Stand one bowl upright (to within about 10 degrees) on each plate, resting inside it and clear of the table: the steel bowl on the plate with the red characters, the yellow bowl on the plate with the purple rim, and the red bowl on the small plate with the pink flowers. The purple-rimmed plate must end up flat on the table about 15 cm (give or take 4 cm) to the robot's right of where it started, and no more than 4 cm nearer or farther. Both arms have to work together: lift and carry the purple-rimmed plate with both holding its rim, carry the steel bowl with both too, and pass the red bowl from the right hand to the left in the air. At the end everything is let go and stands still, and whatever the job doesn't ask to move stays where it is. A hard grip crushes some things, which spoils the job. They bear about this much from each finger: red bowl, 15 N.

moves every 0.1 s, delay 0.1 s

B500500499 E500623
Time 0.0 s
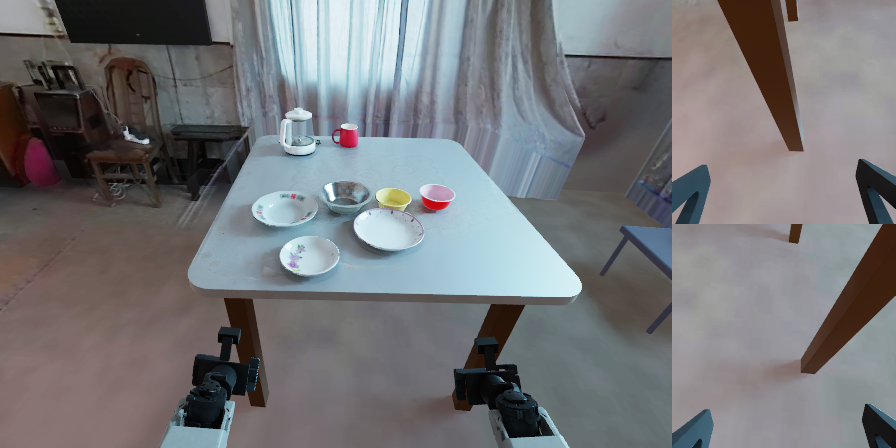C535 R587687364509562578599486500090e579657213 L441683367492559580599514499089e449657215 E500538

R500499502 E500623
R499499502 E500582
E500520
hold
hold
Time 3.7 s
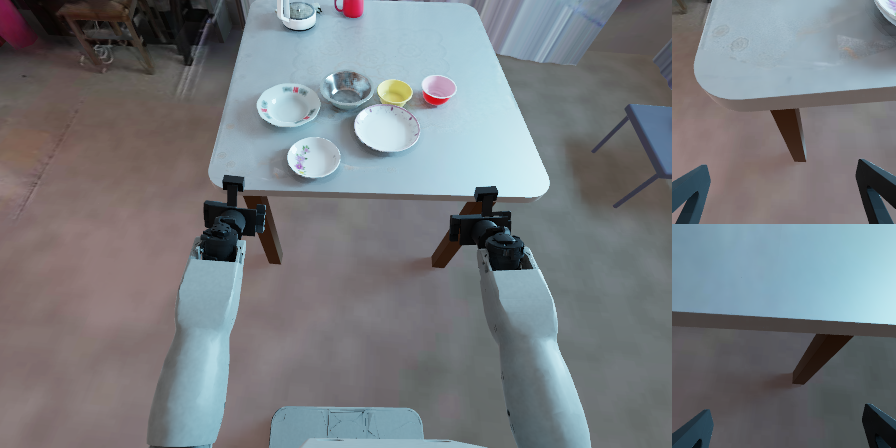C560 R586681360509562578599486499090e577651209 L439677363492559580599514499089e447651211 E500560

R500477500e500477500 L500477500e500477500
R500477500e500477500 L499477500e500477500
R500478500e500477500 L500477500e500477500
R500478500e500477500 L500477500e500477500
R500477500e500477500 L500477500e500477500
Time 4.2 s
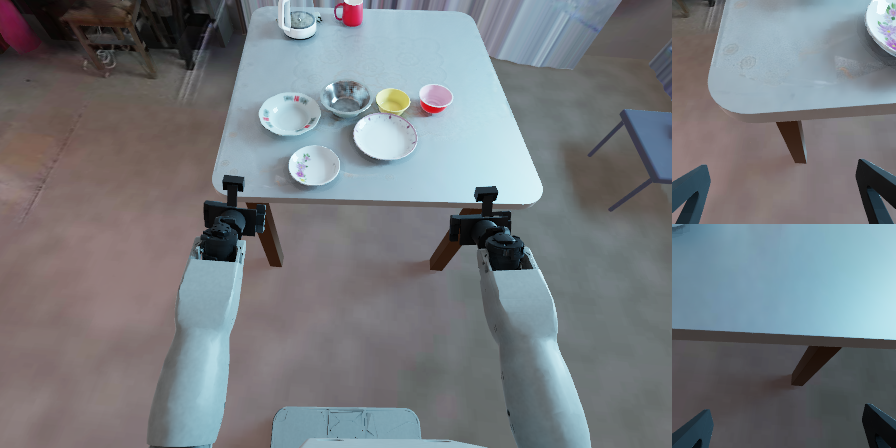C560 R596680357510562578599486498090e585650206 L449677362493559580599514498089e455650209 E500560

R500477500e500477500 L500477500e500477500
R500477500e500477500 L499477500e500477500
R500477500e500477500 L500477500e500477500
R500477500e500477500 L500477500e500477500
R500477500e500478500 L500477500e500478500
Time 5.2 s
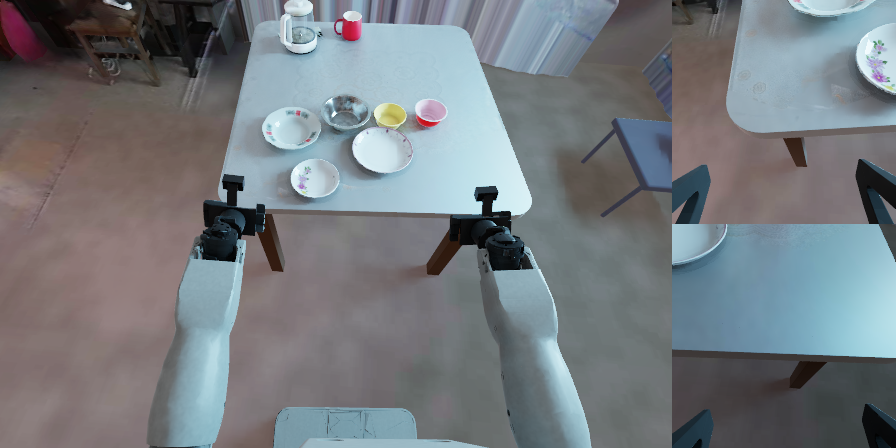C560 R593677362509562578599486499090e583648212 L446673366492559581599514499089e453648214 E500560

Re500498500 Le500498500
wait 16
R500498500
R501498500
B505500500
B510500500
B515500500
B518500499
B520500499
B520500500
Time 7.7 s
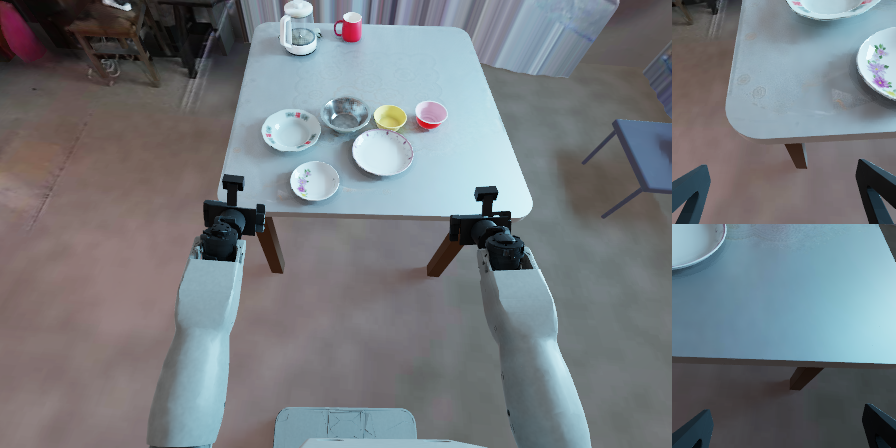C560 R593677364509562578599486499090e583648212 L446674367492559581599514499089e453648215 E500560

B520500500
B520500500
B520500500
B520500500
B521500500
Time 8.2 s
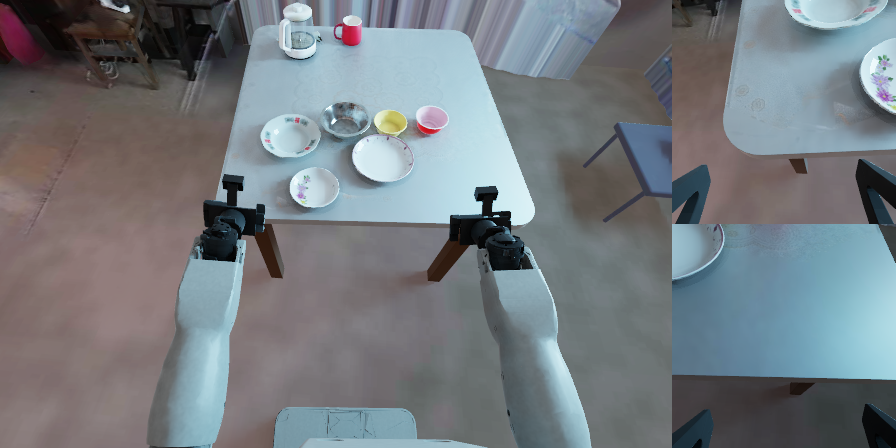C560 R589674361510562578599486498090e578645210 L442671366493559581599514498089e448645214 E500560

B521500500
B521500500
B520500500
B520500500
B520500500
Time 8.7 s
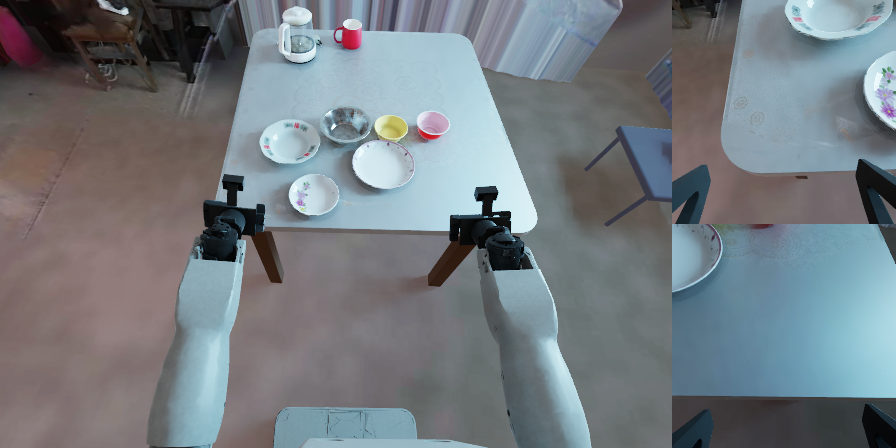C560 R592680362510562578599486499090e582651211 L445677366492559581599514499089e452651213 E500560

B520500500
B520500500
B520500500
B520500500
B520500500
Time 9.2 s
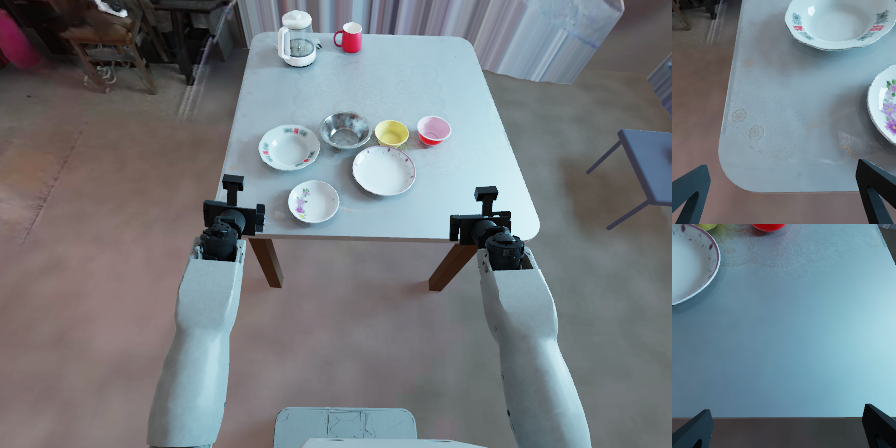C560 R590681362509562578599486500090e581652211 L444678365492559581599514499089e452652212 E500560

B521500500
B521500500
B521500500
B520500500
B520500500
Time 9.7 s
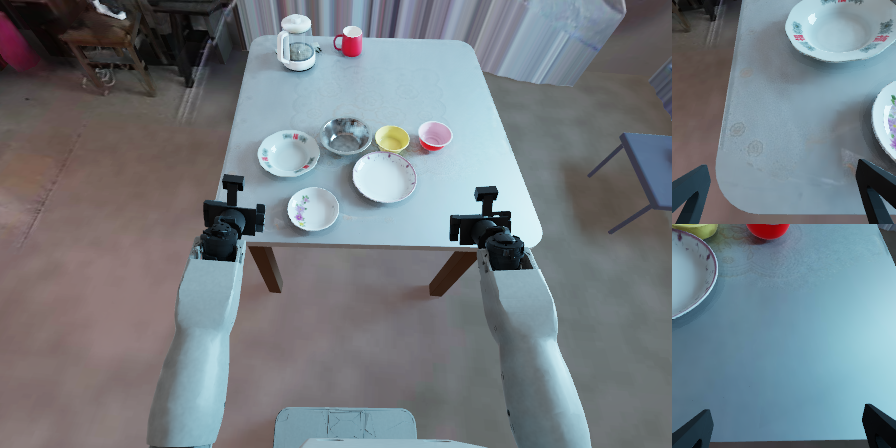C561 R591682357510562578599486498090e581653206 L445679362493559581599514498089e451653209 E500560

B520500500
B520500500
B520500500
B520500500
B520500500
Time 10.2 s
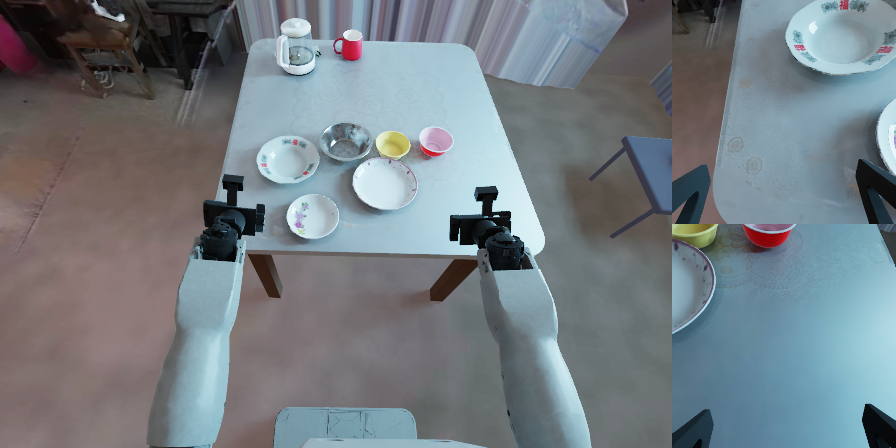C560 R593680358510562578599486499090e583650207 L446676362492559581599514499089e453650210 E500560

B520500500
B521500500
B521500500
B521500500
B520500500
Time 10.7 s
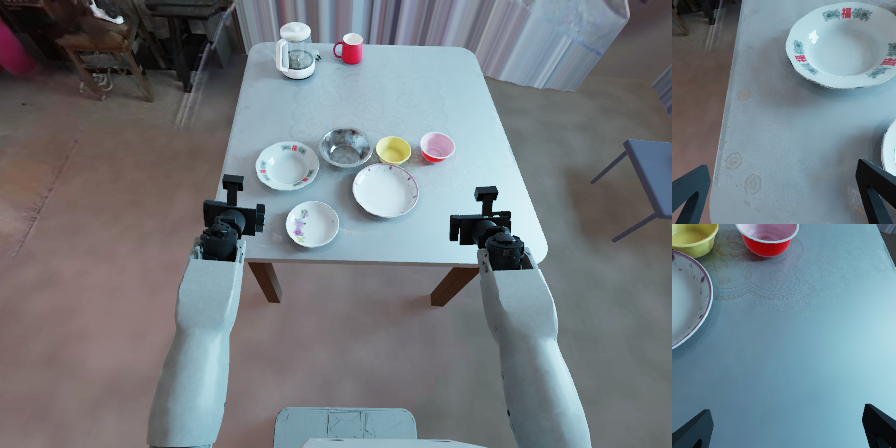C559 R587676365509562578599486500090e579646214 L440672367491559580599514500089e449646215 E500560

B520500500
B520500500
B520500500
B520500500
B520500500
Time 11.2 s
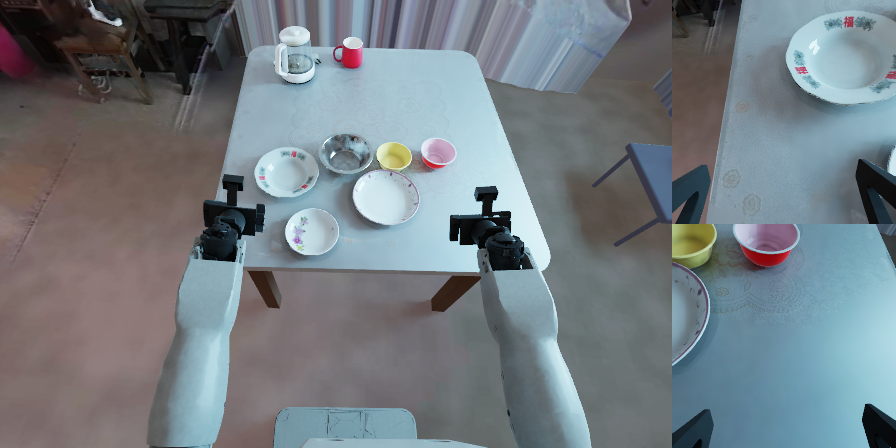C560 R589680363509562578599486500090e580650212 L442676366492559581599514500089e451650214 E500560

B520500500
B520500500
B521500500
B521500500
B521500500
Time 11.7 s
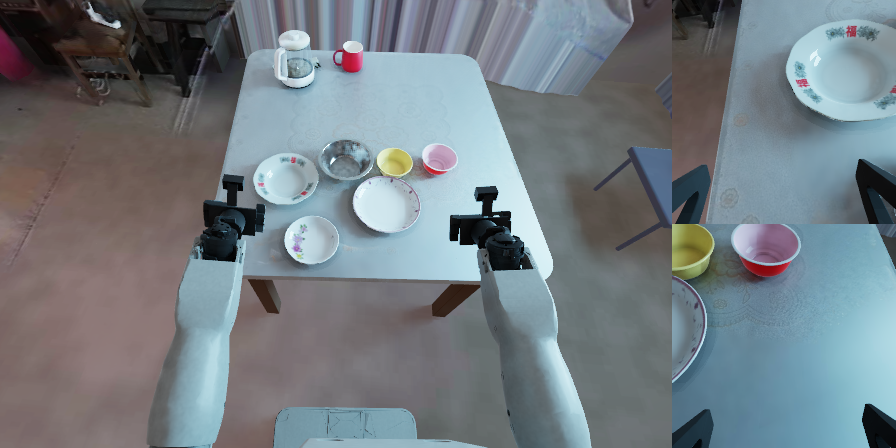C560 R588681360510562578599486499090e578652209 L441678364492559581599514499089e448652212 E500560

B520500500
B520500500
B520500500
B520500500
B520500500
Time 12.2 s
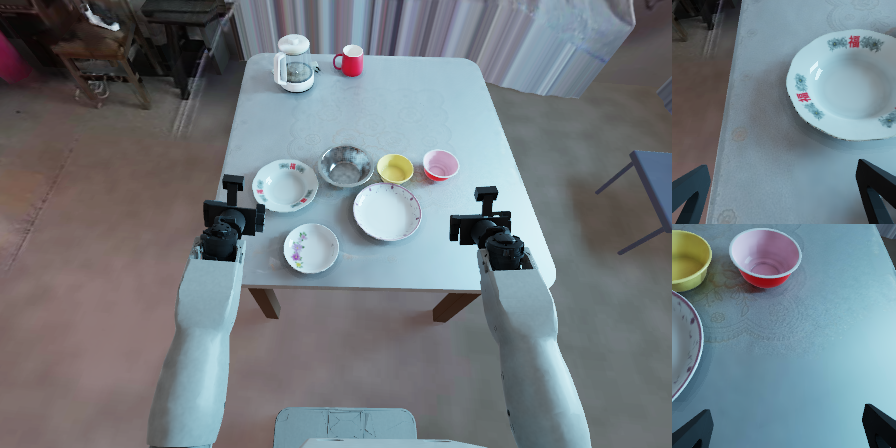C560 R590682365510562578599486499090e580652214 L444678369493559581599514499089e450652217 E500560

B520500500
B520500500
B521500500
B521500500
B521500500
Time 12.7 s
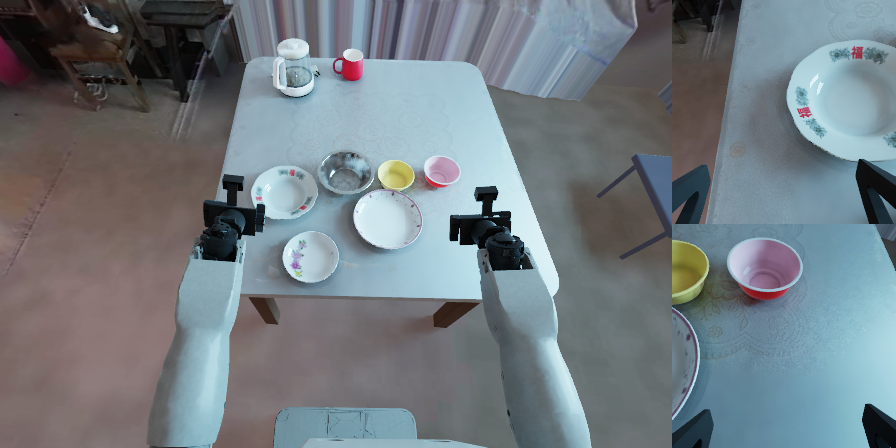C560 R590676360510562578599486498090e579647208 L444672365493559581599514498089e450647212 E500560

B520500500
B520500500
B520500500
B520500500
B520500500
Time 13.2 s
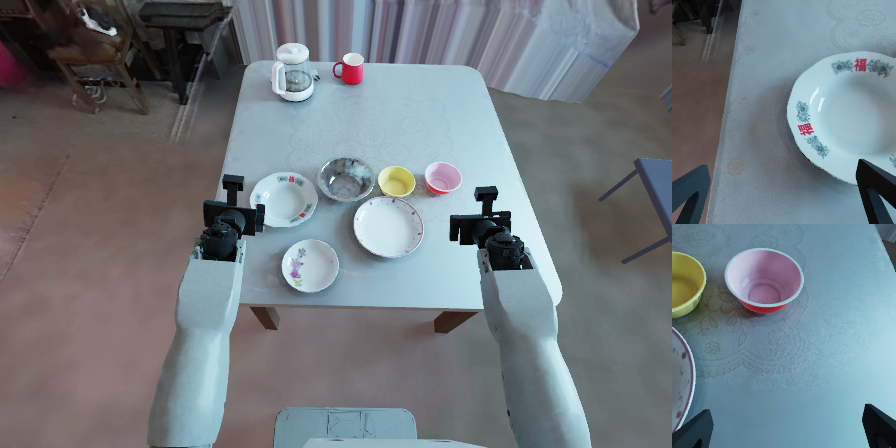C560 R588680367509562578599486499090e579650216 L441676370492559581599514499089e449650218 E500560

B520500500
B520500500
B520500500
B521500500
B521500500
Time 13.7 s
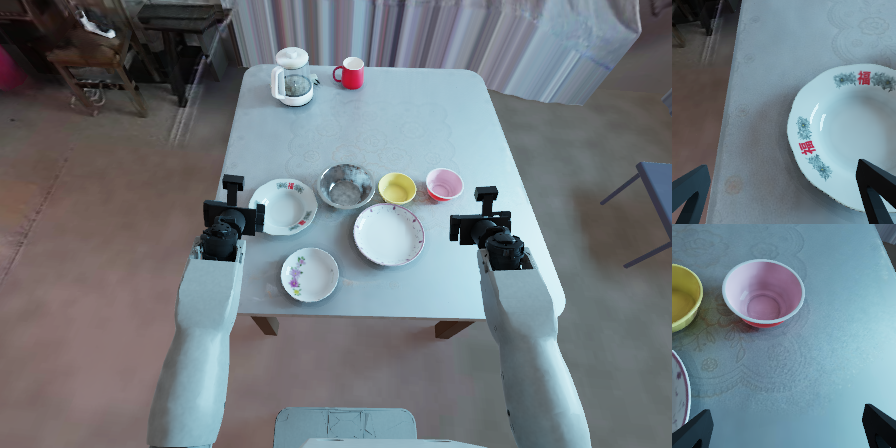C560 R588678367510562578599486499090e578648216 L441674371492559581599514499089e448648218 E500560

B521500500
B520500500
B520500500
B520500500
B520500500
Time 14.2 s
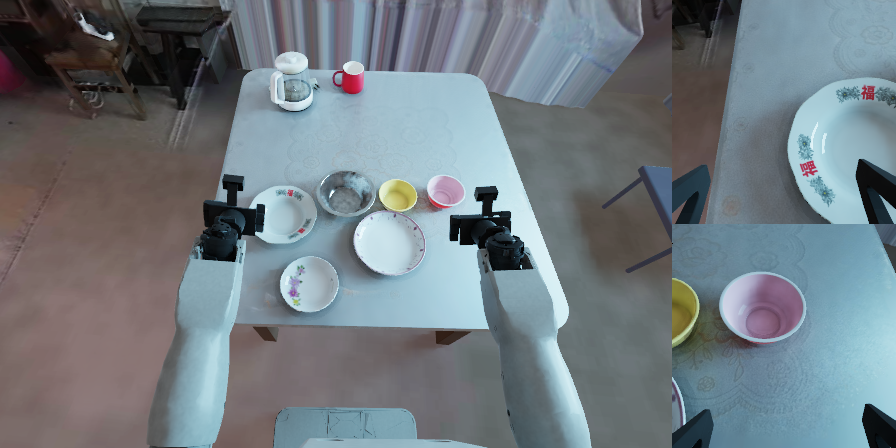C560 R589679357510562578599486498090e579649206 L443675362493559581599514498089e449649209 E500560

B520500500
B520500500
B520500500
B520500500
B521500500
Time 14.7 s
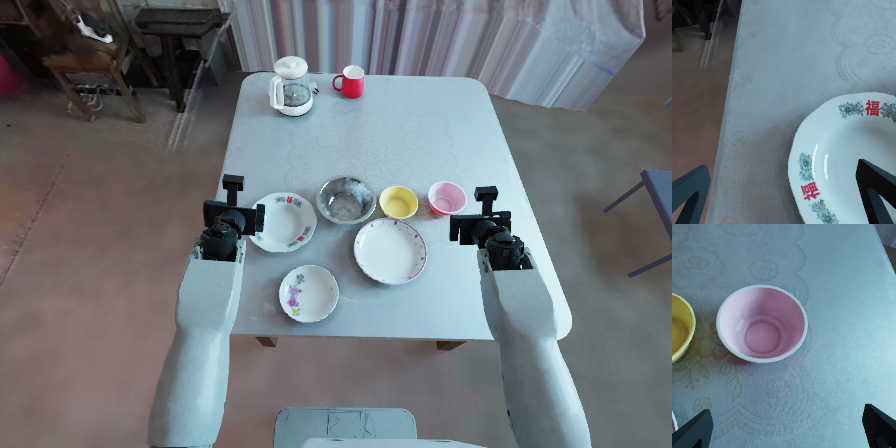C560 R591680362510562578599486499090e581650211 L444676366493559581599514499089e451650214 E500560

B521500500
B521500500
B521500500
B520500500
B520500500
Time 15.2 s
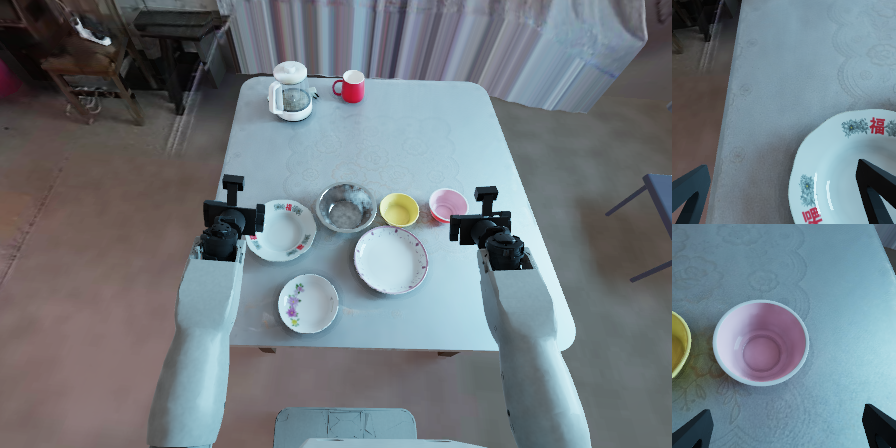C560 R592679365510562578599486499090e582650213 L445675369493559581599514498089e452649217 E500560

B520500500
B520500500
B520500500
B515500500
B510500500
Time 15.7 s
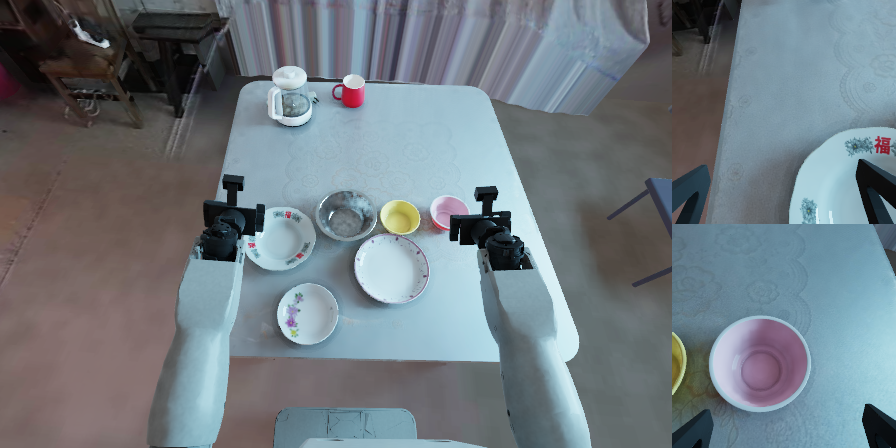C560 R586676362510562578599486499090e576646210 L440672366493559581599514498089e446646213 E500560

B506500500
hold
hold
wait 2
R506490500 L492489501
R512480499 L485478501
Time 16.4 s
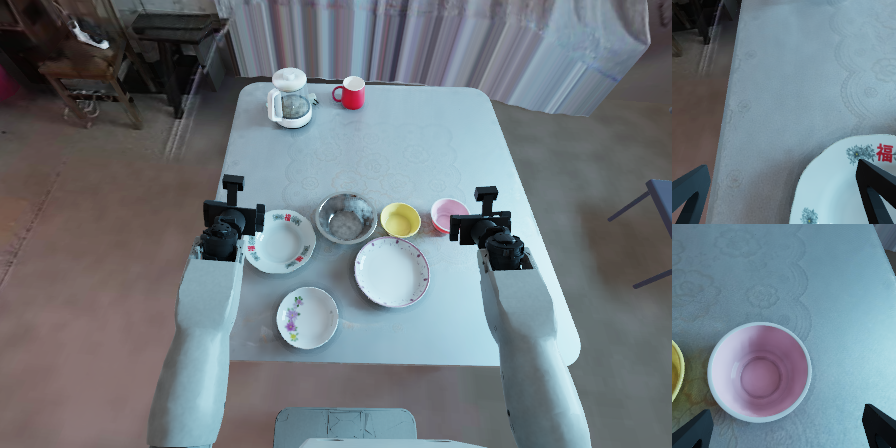C560 R590679359510562578599486499090e580650208 L443676363493559580599514498089e450650211 E500560

R516478501499500501460 L496473493498500497460
R520482504499500502460 L509475485495500495460
R515493509494499506466 L532484477492501492467
R512500513490499510487 L548493472490502489487
R512503517489499511500 L552500466488502488500
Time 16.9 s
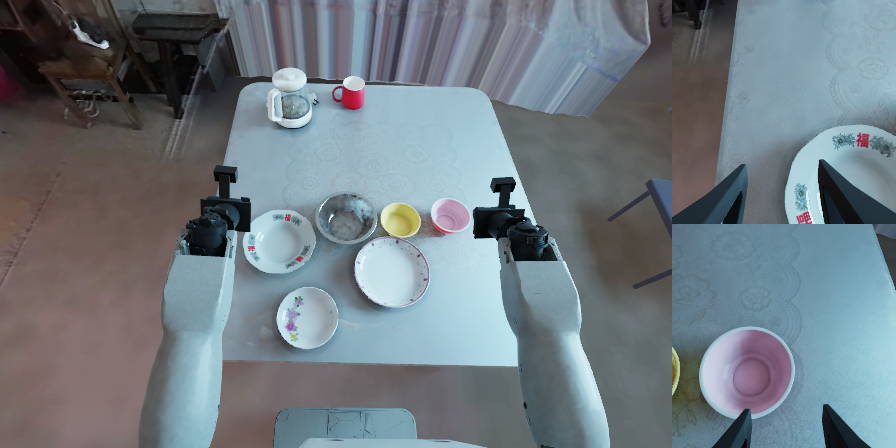C560 R596675360503569572600495501041e585649213 L450666356499568574600505496041e447649210 E500560

R509497512494500506500 L532497480493501492500
R509498512494500507500 L528495476491501494500e410480501
R508504513491499510500 L530494468488500493500e412478506
R510512515488499512500e582470528 L551494459485502489500e429480507
R519508518487498511500e598459535 L564495452483503486500e449484506
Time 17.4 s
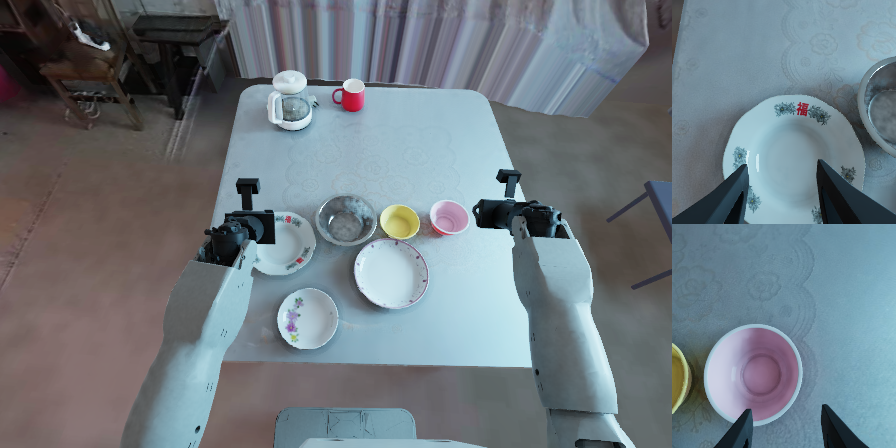C560 R598680369491576564600510502041e593646227 L463669353507573568600494497041e438647211 E500560

R527509520484498513500e602449544 L567495449482503485500e467489505
R530513520481499515500e596442551 L568494449481503485500e484493504
R531515520480499517500e588437556 L567493451482503486500e499498502
R530520518481500516500e570443554 L559500462485503487500
R533522518483502513500e553449550 L548507474489502488500
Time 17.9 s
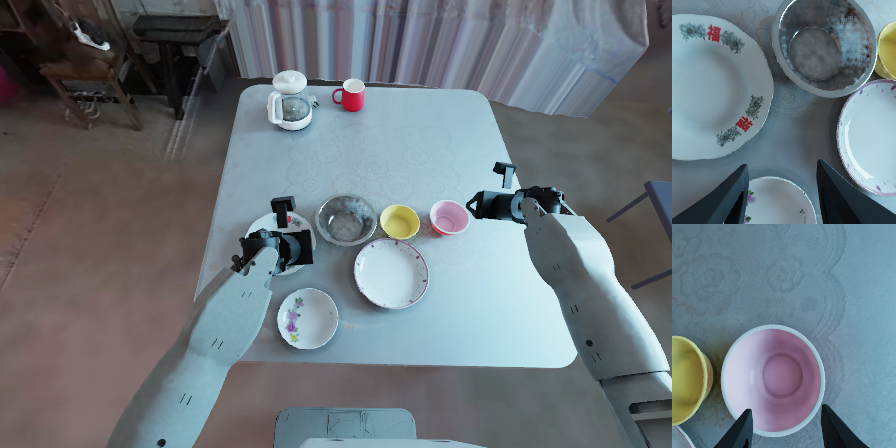C560 R596686375473582549596529505041e617634239 L492668332527585546596471497041e429645213 E500560

R533519515488503508500e537460539 L527513489494500493500e493496506
R525514512492503505500e524471529 L513516495496500496500e474490512
R515504508497502501500e511484515 L497511500e472490511
R507495507 L485501509501498503500
R498497502 L493496506
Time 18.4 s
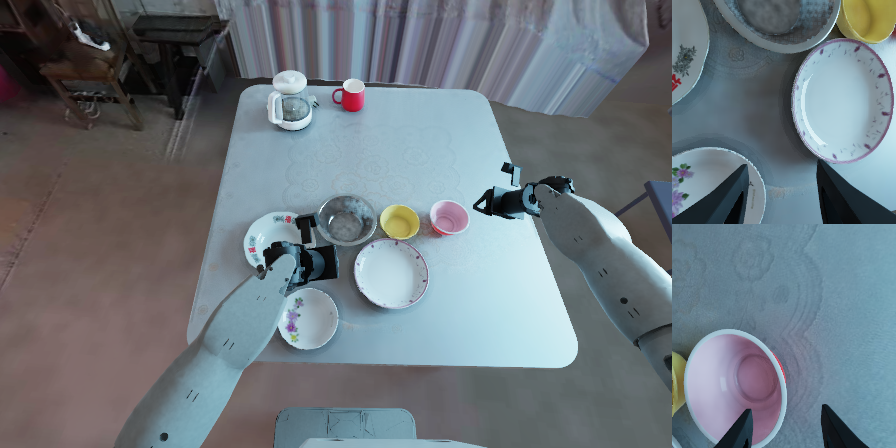C560 R605692379468586541594535499041e629623250 L497674329532586540594466500041e428645214 E500560

R497499500 L504497500
R498499500 L503497500
R498499500 L501497501
R498499500 L501498500
hold
hold
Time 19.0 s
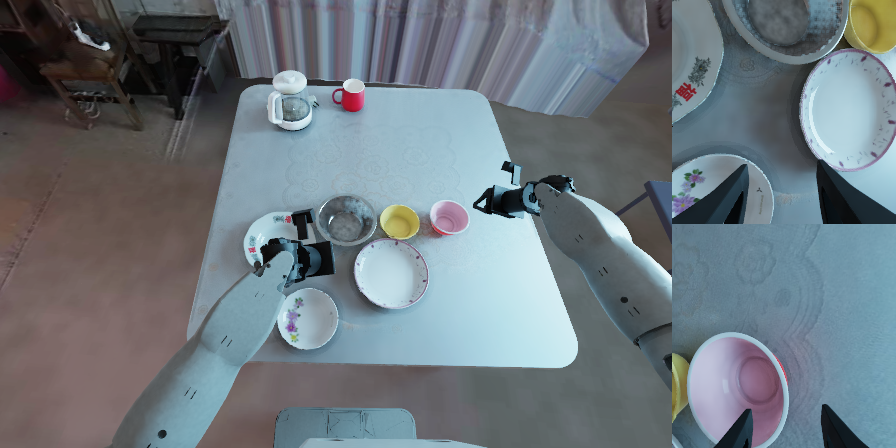C560 R605692379468586541594535499041e629623251 L498674330532586540594465499041e427644215 E500560

hold
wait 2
R496510501
R492522502
R487530501
R486528501e493498510
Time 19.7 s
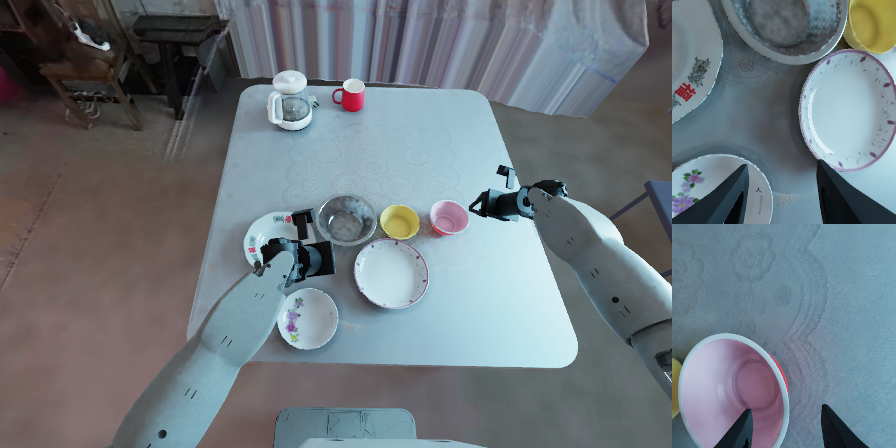C560 R602700378468586540593536499041e627624252 L498673330532586540594465499041e427644215 E500560

R490518502e499494510
R498508504
R507499507
R505499504
R501499501500500500467
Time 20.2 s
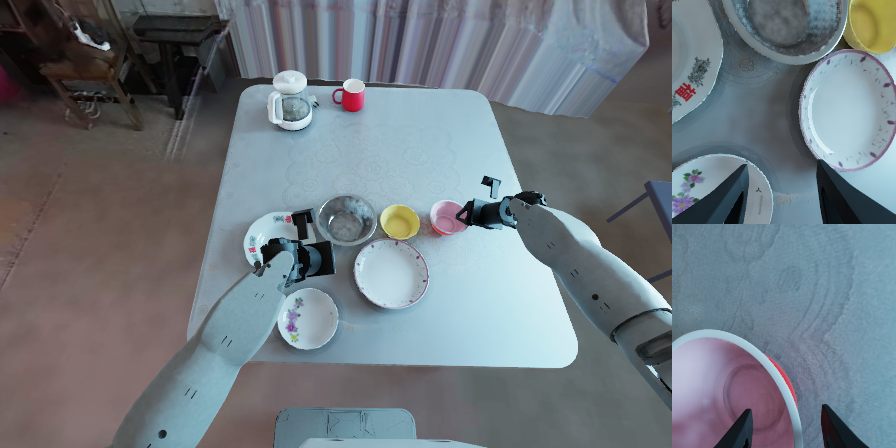C560 R598707379467586540593536499041e625624255 L498673330532586540594465499041e427644215 E500560

R502499501500500500467e505494503
R503498501500500500480e505494503
R503496502
R505497502
R505498501
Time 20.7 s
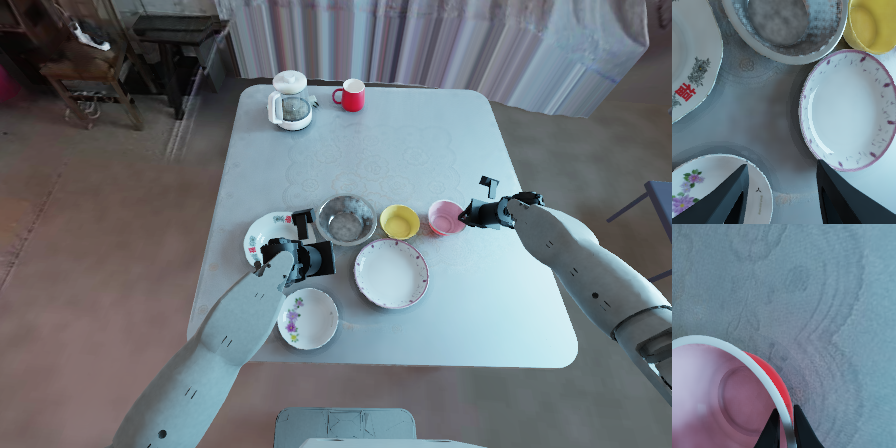C560 R597707379466585540593537499009e626623255 L498673330532586540594465499041e427644215 E500560

R497485496
R489472491
R476461484
R469466474e519496477
R458479465e516498476
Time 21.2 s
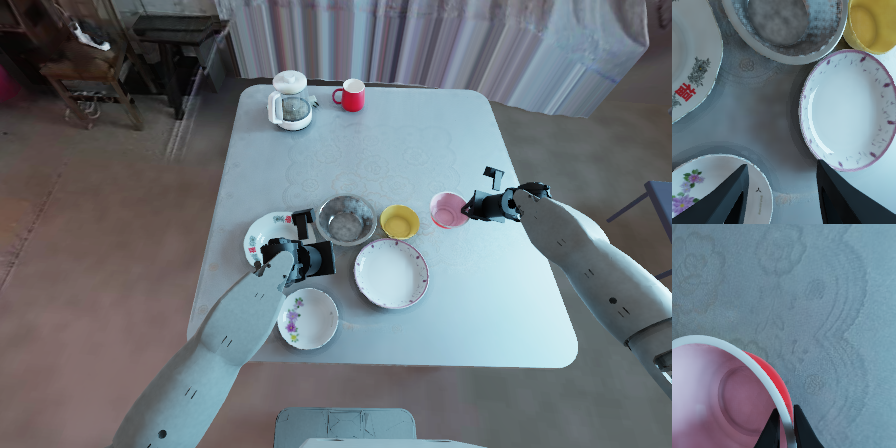C560 R593695377468585542593536498009e629624250 L498673330532586540594465499041e427644215 E500560

R455487462
R454493462
R448499459
R444499460e500505483
R444499461e500503487
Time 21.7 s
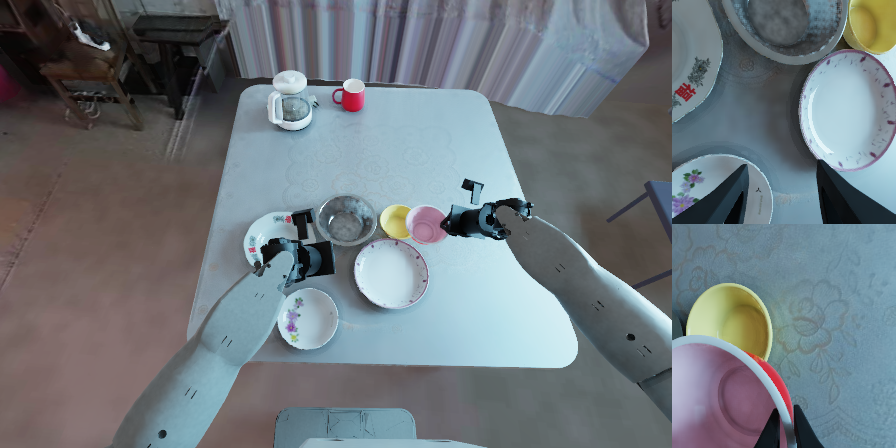C560 R569690358468586541593536498009e631627238 L498673330532586540594465499041e427644215 E500560

R448496462
R456492469
R450496464
R444498460
R445499459
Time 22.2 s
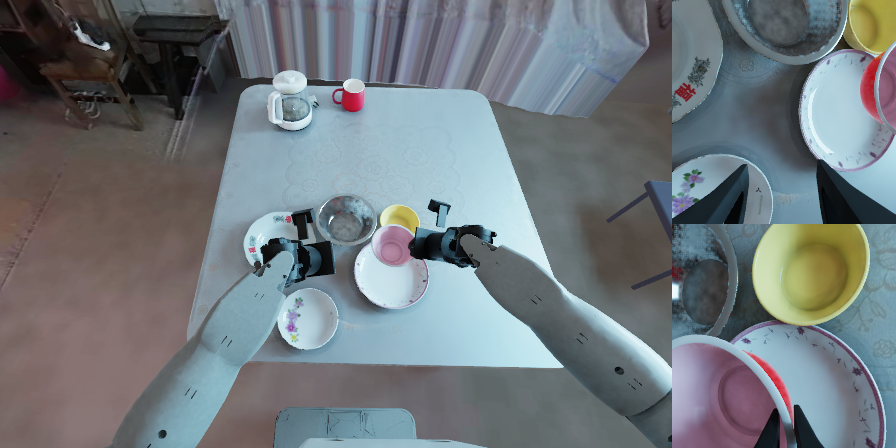C560 R546688342469586541594535499009e627631232 L498673330532586540594465499041e427644215 E500560

R450497464
R464497474
R474497482
R484498489
R491498493
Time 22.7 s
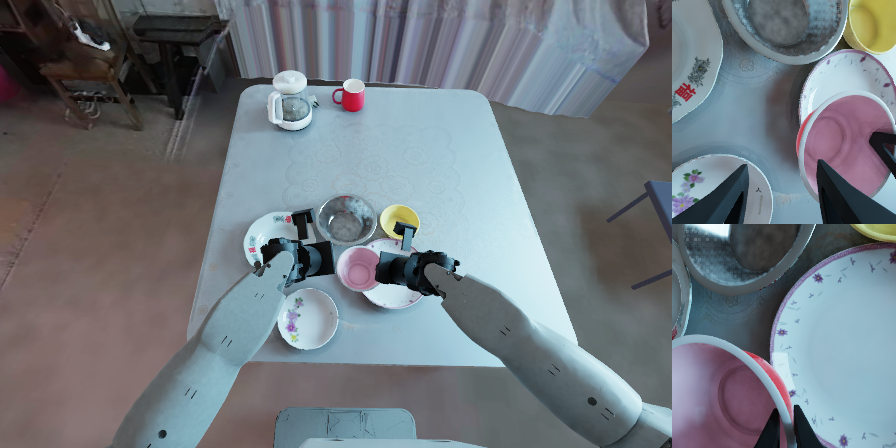C560 R530687330467585540593537499009e620636228 L498673330532586540594465499041e427644215 E500560

R495498496
R497499497
R498499498
R499499499
R499499499
R499499499
R499498499
R499498500
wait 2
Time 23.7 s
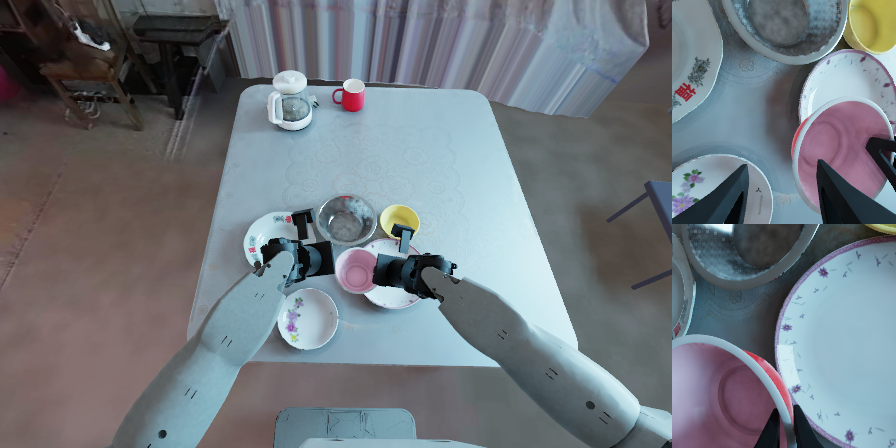C560 R529687329467585540593537499009e620637227 L498673330532586540594465499041e428644215 E500560

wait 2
L507507498
L515516496
L518523495e489494509
L514525497e483492513
L503519501
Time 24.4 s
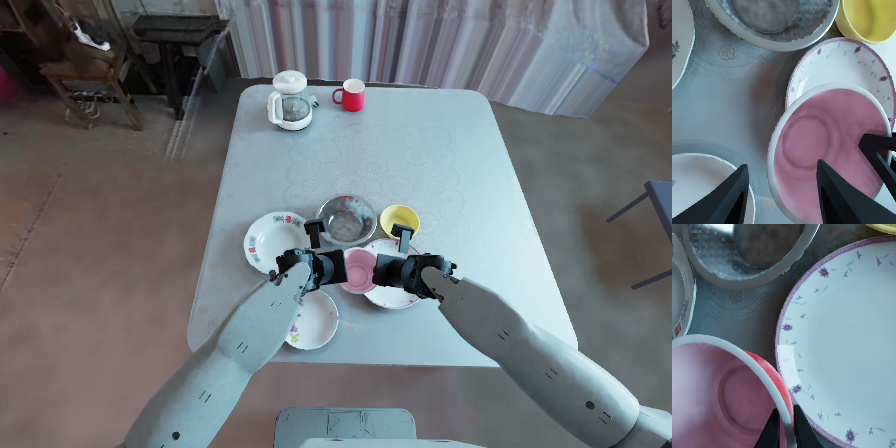C560 R529687329467586540593536499009e620637227 L507680326534585539593463499041e428644215 E500560

L492510509
L499506503e489494509
L502505499e486493510
L497501501500501500466
L491499505501499501466
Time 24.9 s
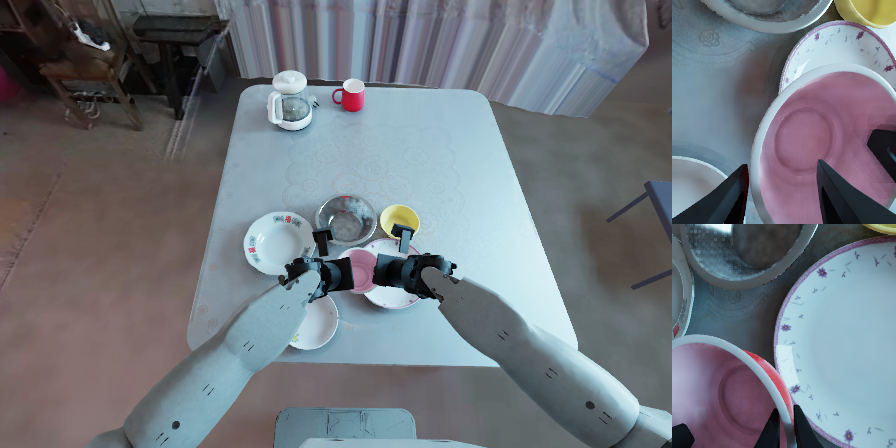C560 R529687329467586540593536499009e620637227 L508686327534585539593463499028e423642220 E500560

L495499503500499501480
hold
hold
hold
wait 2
R500499500500500500521
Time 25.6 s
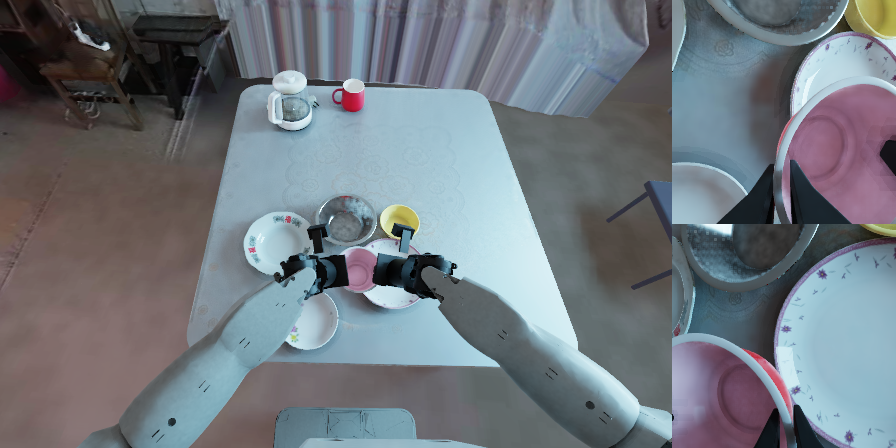C560 R529687329467585541593536499009e620637227 L506685328533585541593464500009e422642220 E500560

R500499500500500500521
R500499500500500500513
hold
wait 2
R505486500
R510474500
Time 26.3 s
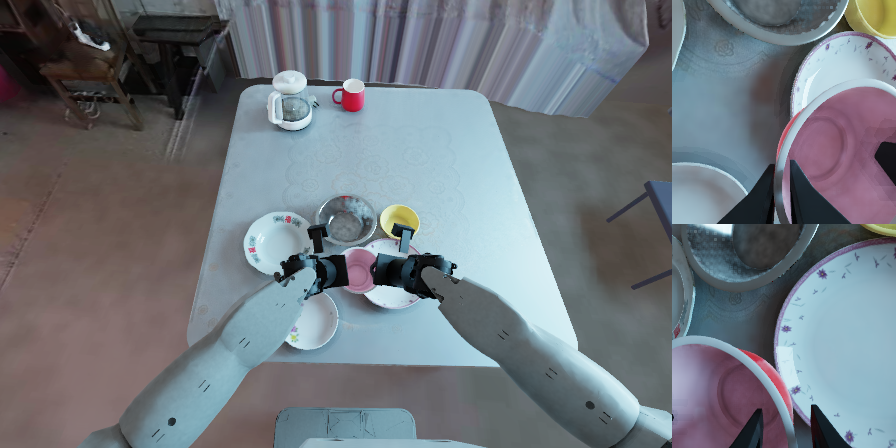C560 R529686329467585540593536499029e621636226 L506685328533585540593464500009e420641220 E500560

R525477502500501502500 L489505491
R542489506501502503500 L479511483e471486488
R555508505500502504500 L462510473e456478480
R559518503499502505500 L448506470
R561523503498503505500 L444503469
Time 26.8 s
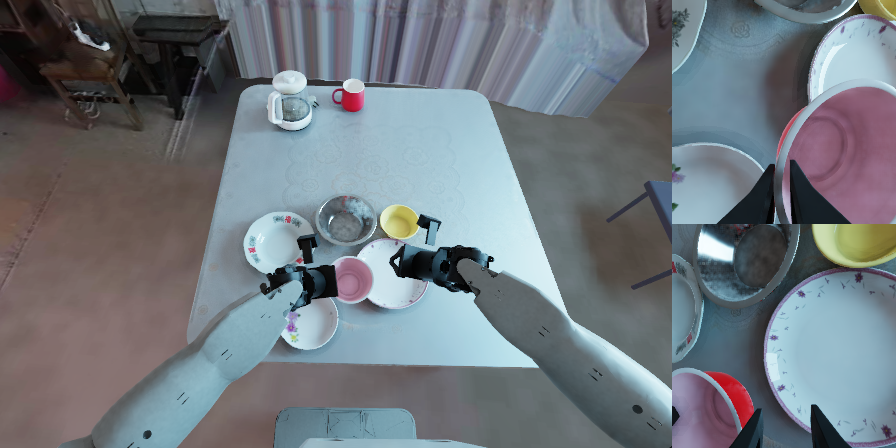C560 R545681332460581542589545499029e632629223 L495688320533585540593464499009e410636215 E500560

R560522504498503505500 L448503468
R559520505499503505500 L458515470
R558519506499504505500 L466525473
R548524505499504505500 L478524483
R536528504499503505500 L488518490
